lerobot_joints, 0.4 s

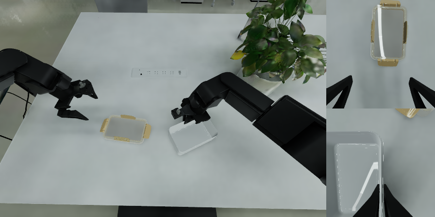R joints -35 21 51 -78 -29 76 59, 460 -63 61, -14 31 -94, 90 43 1, 6. L joints 47 -56 -62 80 25 -72 -20, 484 298 128, -5 -42 -91, -99 13 0, 90. Torso joints 40. Base. Camera 221 27 593, 49 0 -87, 1 -100 0
{"right_j1.pos": -35.2, "right_j2.pos": 21.3, "right_j3.pos": 51.4, "right_j4.pos": -77.7, "right_j5.pos": -28.9, "right_j6.pos": 75.7, "right_j7.pos": 59.3, "right_grip.pos": 6, "left_j1.pos": 47.0, "left_j2.pos": -55.7, "left_j3.pos": -62.0, "left_j4.pos": 80.0, "left_j5.pos": 25.3, "left_j6.pos": -71.7, "left_j7.pos": -20.0, "left_grip.pos": 90, "t1.pos": 40.0, "forward.pos": 0.0, "left.pos": 0.0, "turn_left.pos": 0.0}

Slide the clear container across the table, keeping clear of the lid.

{"right_j1.pos": -35.7, "right_j2.pos": 24.1, "right_j3.pos": 57.2, "right_j4.pos": -82.8, "right_j5.pos": -28.8, "right_j6.pos": 75.1, "right_j7.pos": 56.1, "right_grip.pos": 2, "left_j1.pos": 48.2, "left_j2.pos": -56.2, "left_j3.pos": -63.8, "left_j4.pos": 80.2, "left_j5.pos": 25.4, "left_j6.pos": -71.5, "left_j7.pos": -19.8, "left_grip.pos": 90, "t1.pos": 40.0, "forward.pos": -0.2, "left.pos": 0.0, "turn_left.pos": 0.0}
